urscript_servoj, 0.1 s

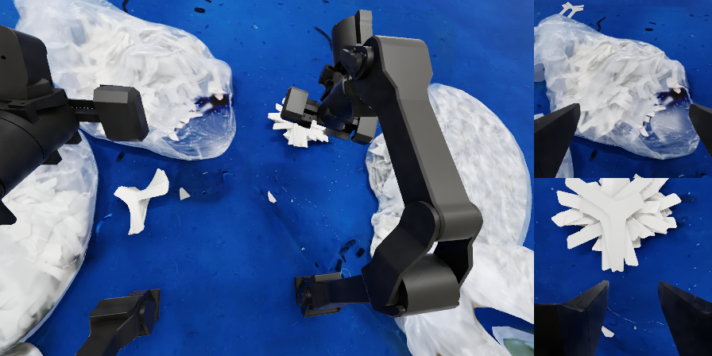R joints 1 107 100 -75 4 18, 379 -197 168, 14 -6 -99, -30 -95 2, 40. L joints 1 70 74 -43 0 1, 356 199 298, 78 0 -62, 0 -100 -1, 86. Camera 163 2 605, 22 -17 -96, -4 -99 16
servoj([0.0224, 1.8623, 1.7426, -1.3131, 0.0655, 0.3216]) # right
rq_move(136) # right
servoj([0.0144, 1.2184, 1.2893, -0.7440, 0.0060, 0.0156]) # left
rq_move(0) # left

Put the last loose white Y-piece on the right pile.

halt
